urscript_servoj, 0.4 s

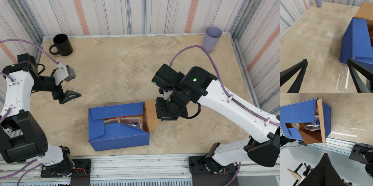R joints 53 78 83 -84 -13 51, 123 -84 234, -6 29 -95, 4 -95 -30, 0. L joints 17 83 69 -70 51 83, 286 256 206, 29 -71 -65, -93 -37 0, 91. Camera -169 -2 936, 50 0 -87, -2 -100 -1
servoj([0.9238, 1.3609, 1.4510, -1.4639, -0.2298, 0.8830]) # right
rq_move(255) # right
servoj([0.2934, 1.4537, 1.1969, -1.2184, 0.8825, 1.4459]) # left
rq_move(1) # left

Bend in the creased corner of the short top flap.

servoj([0.9300, 1.2946, 1.3045, -1.3762, -0.1889, 0.8139]) # right
rq_move(0) # left
